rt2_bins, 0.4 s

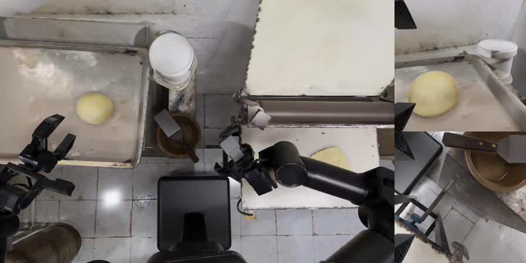R 298 -128 90, 24 16 -96, 61 -80 2, 103. L 404 397 261, 84 -31 -46, -42 16 -89, 103. Camera 302 7 931, 11 -2 -99, 0 -100 2

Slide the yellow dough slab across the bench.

0 118 91 123 127 127 130 0 128 128 128 128 128 128 1
